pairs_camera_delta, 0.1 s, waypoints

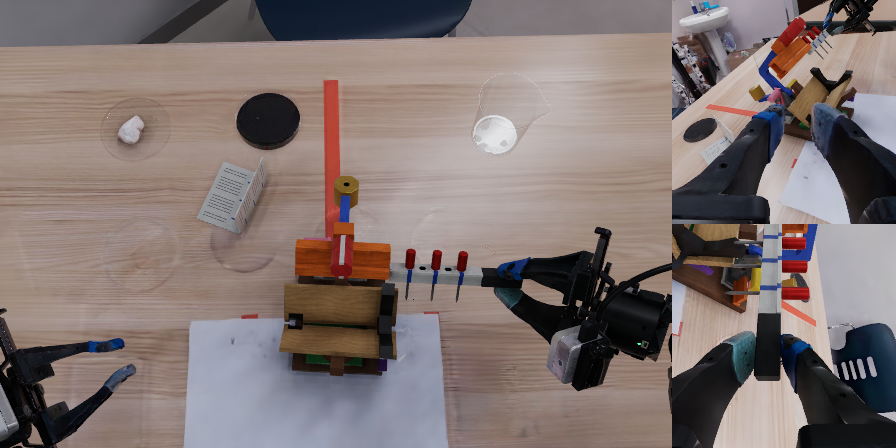R 168 56 698, -86 -28 43, 3 -87 -49, 15. L -188 118 610, 90 -42 16, 43 90 -10, 17. Camera 814, 0 -33 -94

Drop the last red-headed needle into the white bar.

R: position x=-5 y=+1 z=+0 rotation rx=+0.1 ry=-0.2 rz=+0.1 grip=-15 | L: position x=+0 y=+0 z=+0 rotation rx=-0.4 ry=-0.1 rz=+0.0 grip=-1
